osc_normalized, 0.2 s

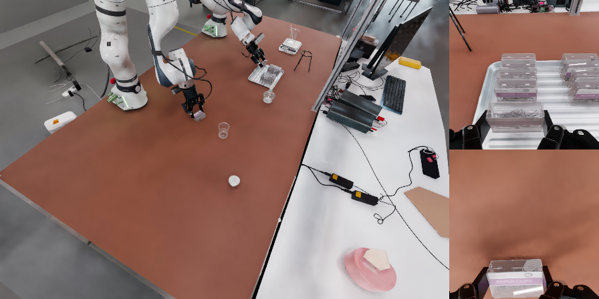R 374 -433 17, 37 -10 -92, 27 96 0, 67. L 530 230 53, 78 -2 -62, -3 -100 0, 67. Camera 860 -1152 860, -22 55 -81, 89 46 7

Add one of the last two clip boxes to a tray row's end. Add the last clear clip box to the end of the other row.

[0.009, 0.036, 0.101, 0.011, -0.022, -0.026, 0.38, 0.081, 0.000, -0.042, -0.003, 0.026, 0.000, 0.39]
